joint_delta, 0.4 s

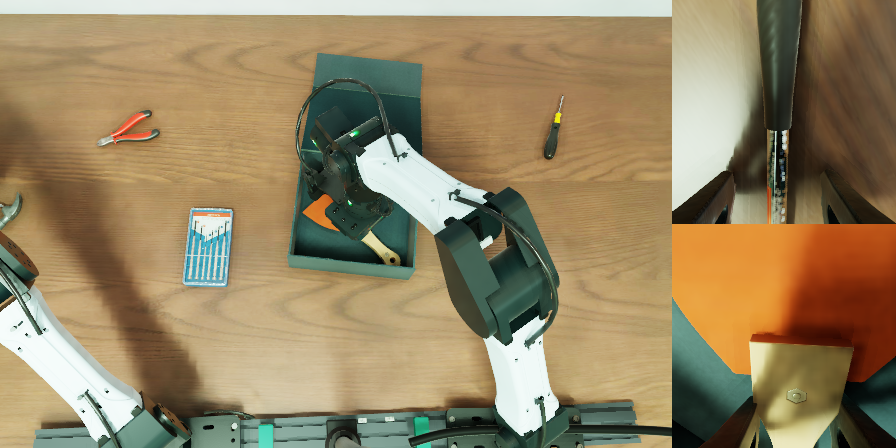R joints 33 128 94 -62 -3 -12, 327 -37 23, -17 -3 -99, 68 -73 -9, 32. L joints 38 149 128 -61 -2 -19, 401 600 14, 7 12 -99, 86 -50 0, 42. Camera 44 40 912, 31 -4 -95, -3 -100 3

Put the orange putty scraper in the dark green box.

R500500496500500500468 L500500500500501500499
